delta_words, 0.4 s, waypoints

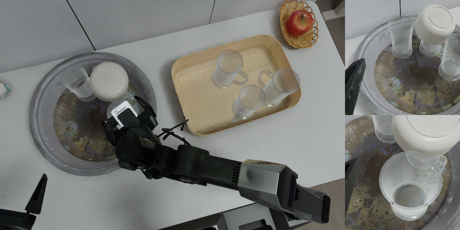R -126 648 174, -55 43 72, 79 0 61, 92. L -289 523 15, 16 32 94, 99 -1 -16, 91. Camera 839, 0 97 25, 100 0 0

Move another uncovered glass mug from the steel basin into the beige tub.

R left 14 down 85 away 13 tipright 1 L right 1 up 1 near 1 tipaway 0 open 1
